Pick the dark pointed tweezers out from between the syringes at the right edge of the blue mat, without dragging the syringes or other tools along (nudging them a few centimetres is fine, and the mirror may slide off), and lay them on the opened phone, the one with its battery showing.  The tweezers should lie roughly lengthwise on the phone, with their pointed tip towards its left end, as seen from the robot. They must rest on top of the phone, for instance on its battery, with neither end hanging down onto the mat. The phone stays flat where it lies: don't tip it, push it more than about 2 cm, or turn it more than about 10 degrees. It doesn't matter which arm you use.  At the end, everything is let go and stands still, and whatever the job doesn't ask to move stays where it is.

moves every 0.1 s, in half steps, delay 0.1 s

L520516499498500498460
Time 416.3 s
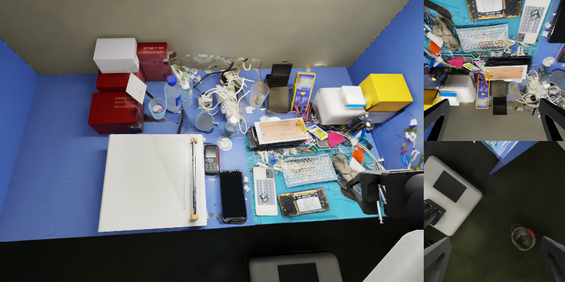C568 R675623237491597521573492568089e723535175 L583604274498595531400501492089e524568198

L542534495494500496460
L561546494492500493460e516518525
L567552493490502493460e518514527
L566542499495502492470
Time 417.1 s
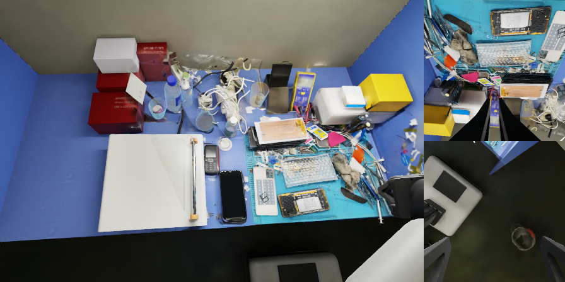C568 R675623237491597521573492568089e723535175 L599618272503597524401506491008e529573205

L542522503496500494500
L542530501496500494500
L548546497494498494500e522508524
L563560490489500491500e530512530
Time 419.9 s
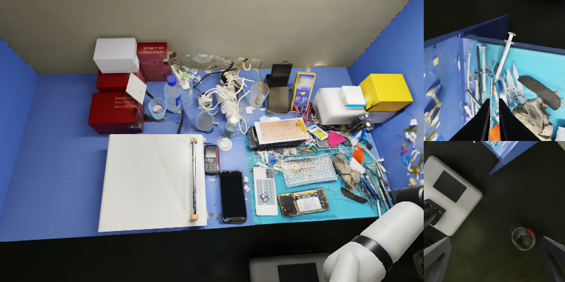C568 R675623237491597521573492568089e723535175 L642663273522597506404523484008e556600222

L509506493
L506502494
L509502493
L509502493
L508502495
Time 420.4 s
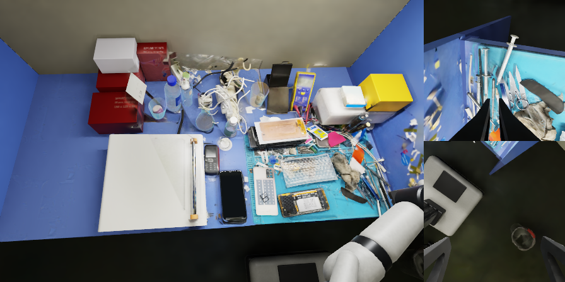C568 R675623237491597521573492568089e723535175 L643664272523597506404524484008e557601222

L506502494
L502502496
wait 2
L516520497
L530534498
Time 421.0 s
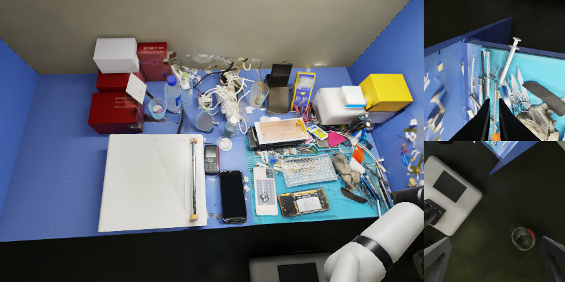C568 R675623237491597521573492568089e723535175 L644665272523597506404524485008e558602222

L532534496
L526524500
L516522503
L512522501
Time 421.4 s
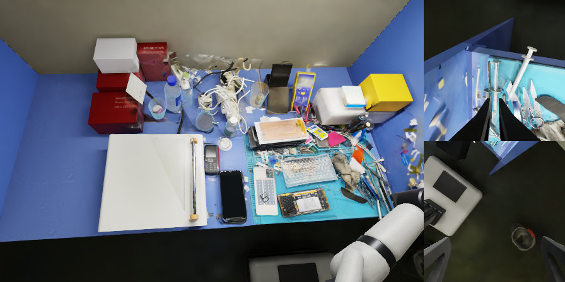C568 R675623237491597521573492568089e723535175 L649671272523597505404524485008e563605222

L510518499
L510514501
L510512501
L510514501
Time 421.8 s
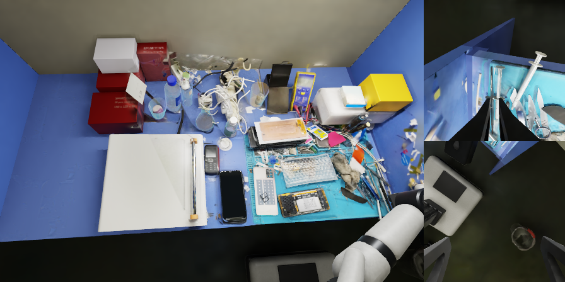C568 R675623237491597521573492568089e723535175 L651674272523597505404524485008e565606222

L508514499
L508510501
L504504500
hold
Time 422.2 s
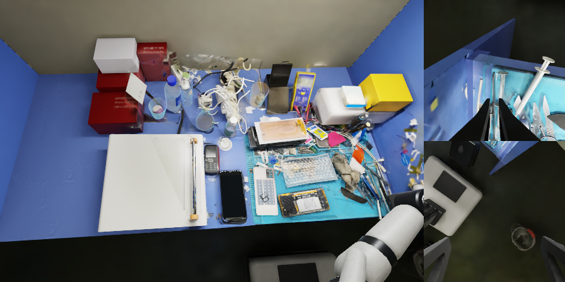C568 R675623237491597521573492568089e723535175 L652677272523597505404524485008e567607223

hold
hold
L504508502
L506516502
L504514502
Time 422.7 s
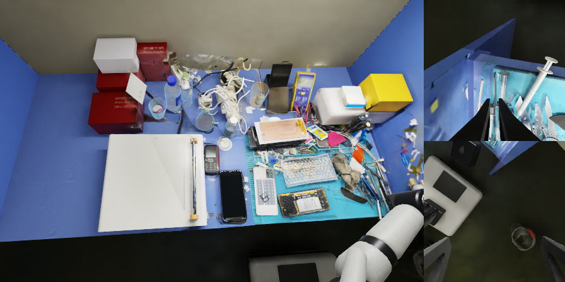C568 R675623237491597521573492568089e723535175 L652678272524597505404524485008e567608223

L504510500
L504510502
L502510502
L502510500
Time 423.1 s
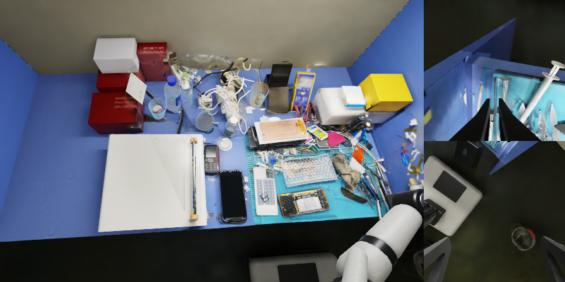C568 R675623237491597521573492568089e723535175 L653680272524597505404524485008e569609223

L504508502
L502508500
L500506500
L496506500
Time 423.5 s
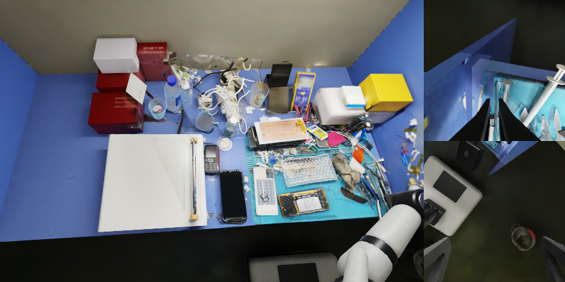C568 R675623237491597521573492568089e723535175 L654681272524597505404524485008e570609223

L492504499
L490504499
L494502500
L496502500
L496502500
hold
hold
L496502500
L496502500
L496502500
L496502500
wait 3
L496500500
L496500500500498500492
L498500500500498500492
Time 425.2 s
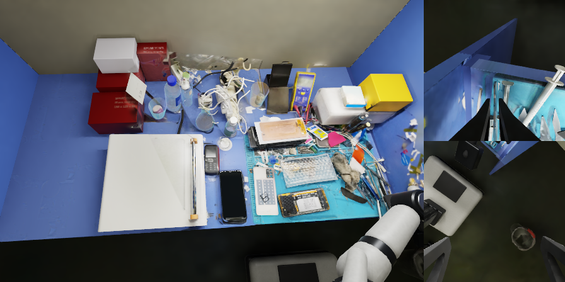C568 R675623237491597521573492568089e723535175 L653682272524597505404525485002e569609222

hold
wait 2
L502500498
L504498494
L503496490
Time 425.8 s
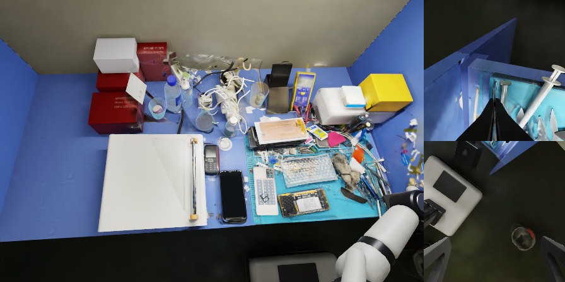C568 R675623237491597521573492568089e723535175 L653682272524597505404525484002e569609222

L505494486
L503490488
L507488486
L505482490
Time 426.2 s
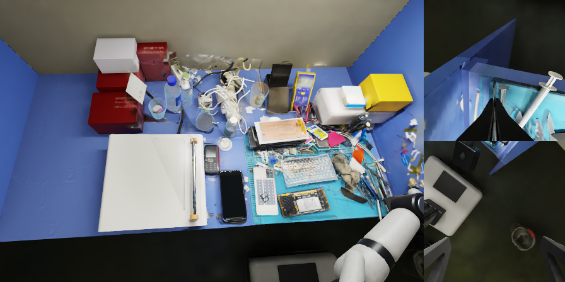C568 R675623237491597521573492568089e723535175 L653681270524597505404525484002e567609221

L502474494
L496462496500498500499
L492454499500494500499
L476448504502480502499
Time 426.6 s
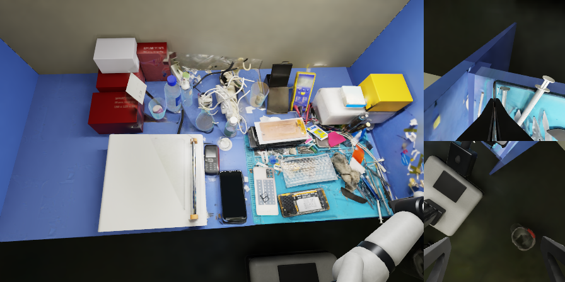C568 R675623237491597521573492568089e723535175 L653677268525597504405525482002e565609220

L464446503502466502499
L474466502502478500499
L488490501
hold
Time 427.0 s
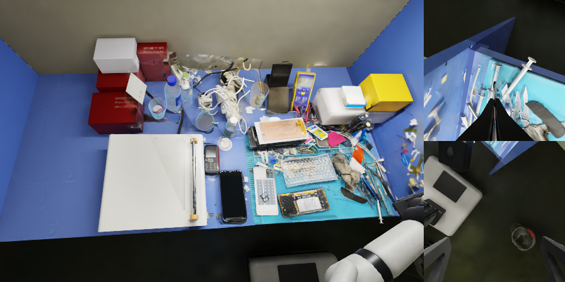C568 R675623237491597521573492568089e723535175 L648668269523597510409525468002e558607218

hold
hold
hold
L490496501500492500499
L478496502498482502499
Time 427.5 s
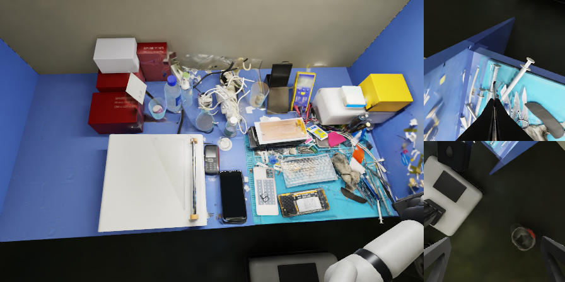C568 R675623237491597521573492568089e723535175 L648669269523597510409525468002e557607218

L462494503498470502499
L454492501498464500499
L446494502498460502499
L442496504498460502499
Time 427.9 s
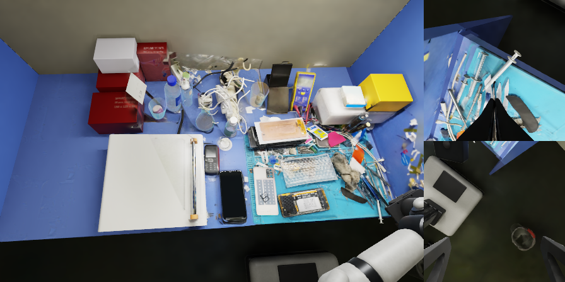C568 R675623237491597521573492568089e723535175 L640668269520597512417524449002e553608214

L443494508500460502499
L443494508500460502499
L443496508500460502499
L443496508500460502499
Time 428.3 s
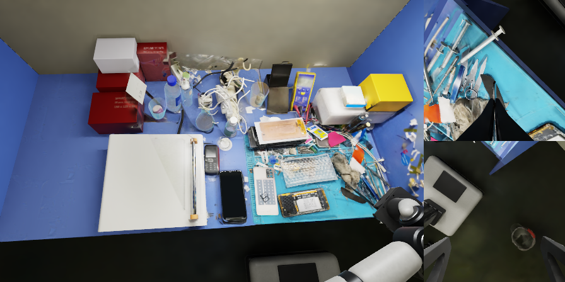C568 R675623237491597521573492568089e723535175 L628667270515597516437522425002e547608209

L443498510500460502499
L445498508500460502499
L445498508498460502499
L447500508498460502499e490492495
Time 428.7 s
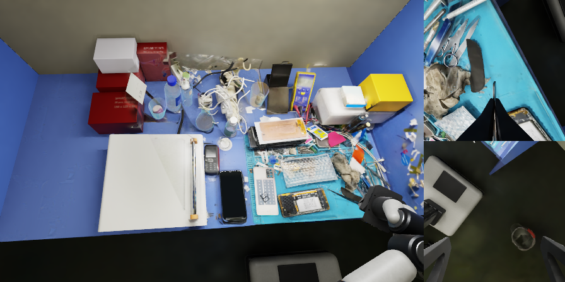C568 R675623237491597521573492568089e723535175 L618668272510598518457521412002e544609205

L447502512500460502499e492492497
L447502512500460502499
L449506511500462500499
L449512509500460502499
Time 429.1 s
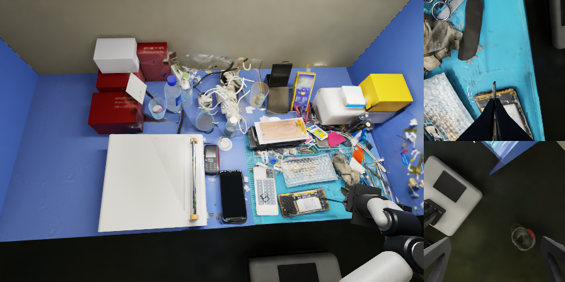C568 R675623237491597521573492568089e723535175 L608669273503598518483519403002e543608204

L449518509500460502499
L457520511500464502499
L473514508500476500499
L487512507502486500499
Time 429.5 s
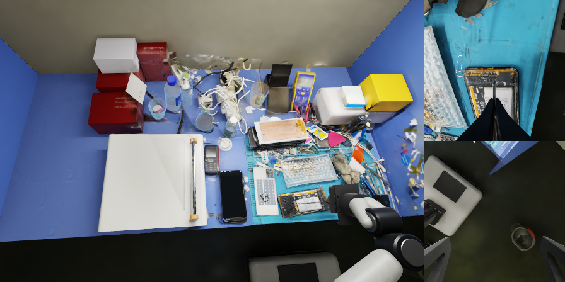C568 R675623237491597521573492568089e723535175 L598673274497598518508518402002e543610203

L491514507502490500499e504504502
L489518507502490500499e504504500
L492514505502492498499
L498508506
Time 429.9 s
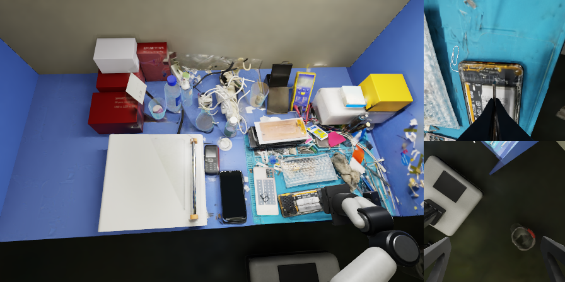C568 R675623237491597521573492568089e723535175 L595676275496598517514518403002e544611203

L496510504500494500499
L494512506
L496510506502494500499
L500504506
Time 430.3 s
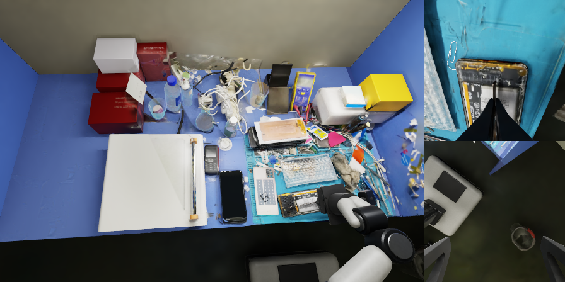C568 R675623237491597521573492568089e723535175 L593679275495598517518518403002e545613202

L502502504
L502498506
L502496506
L502496506
L502496506
L502496506
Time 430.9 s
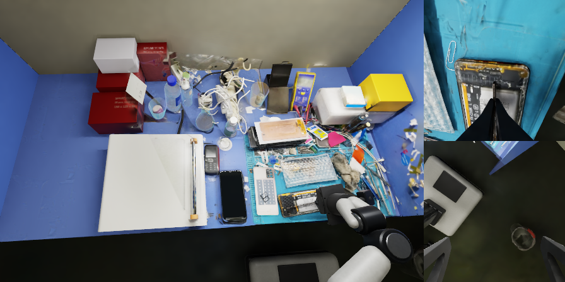C568 R675623237491597521573492568089e723535175 L593679275495598517518518403002e545613202

hold
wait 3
L498502500
L500504500
L500504500500500500514
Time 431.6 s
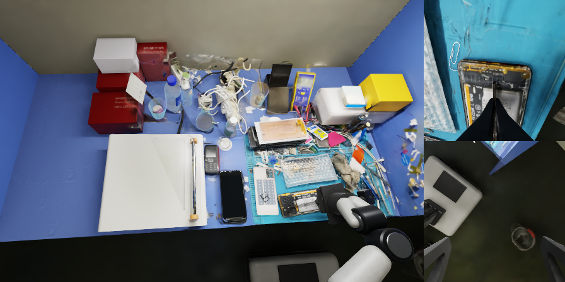C568 R675623237491597521573492568089e723535175 L593679276495598518519519404002e545613202

L500504498498500498513
L502502500498500498511
hold
L504502494
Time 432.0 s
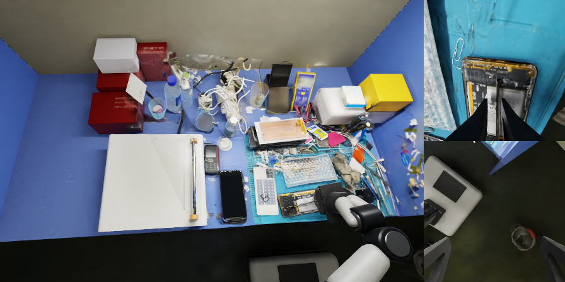C568 R675623237491597521573492568089e723535175 L592679276495598518520519404013e545614202

L502500496
L502486498
L500472498
L502438498500500500540
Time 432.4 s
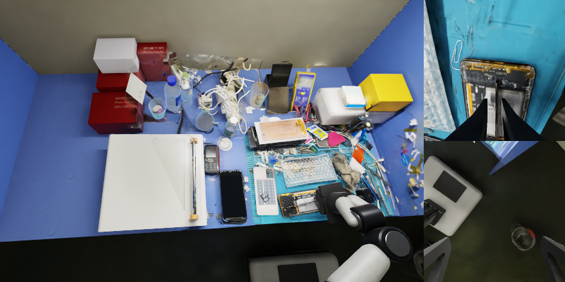C568 R675623237491597521573492568089e723535175 L593679276496598518520518404013e545613202

L498414498502500502540
L496398500504500502540
L492394501504500502540
L492432503502500502532
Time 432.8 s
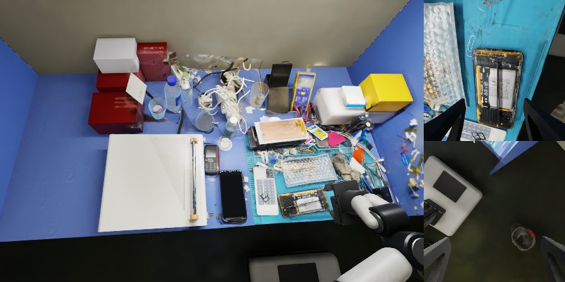C568 R675623237491597521573492568089e723535175 L595663275496598517519517403065e542605205

L494472506502498502517e491470509
L496500498e496486504
L494502498
L494496504
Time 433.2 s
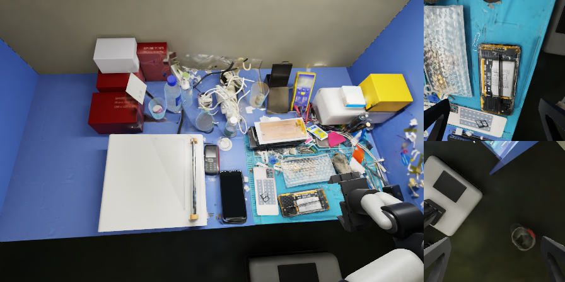C568 R675623237491597521573492568089e723535175 L595657274496598517519517403089e540599208

L494498504
L496498502
L496498502
L496500502
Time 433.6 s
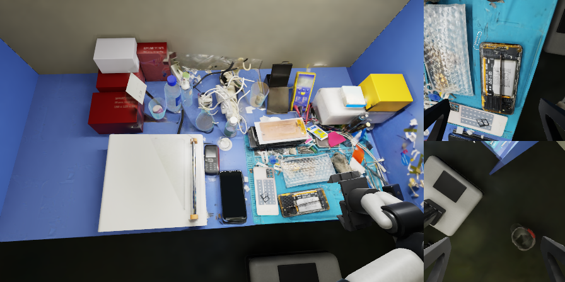C568 R675623237491597521573492568089e723535175 L594657275496598518519518404089e540599208

hold
hold
hold
hold
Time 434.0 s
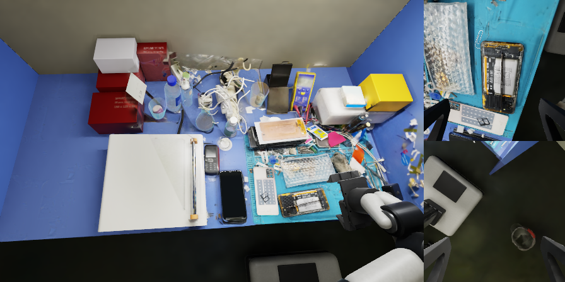C568 R675623237491597521573492568089e723535175 L594657275496598518519518404089e540599208

hold
hold
hold
hold
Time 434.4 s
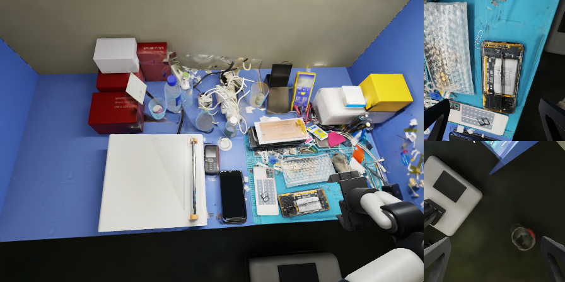C568 R675623237491597521573492568089e723535175 L594657275496598518519518404089e540599208

hold
hold
hold
hold
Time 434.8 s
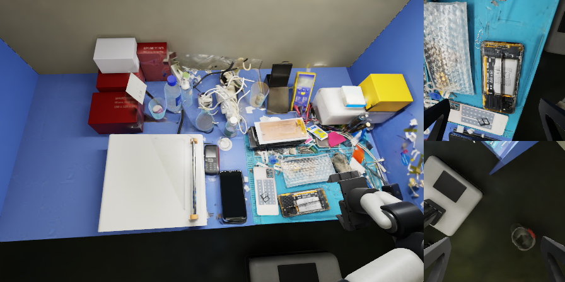C568 R675623237491597521573492568089e723535175 L594657275496598518520518404089e540599208

done
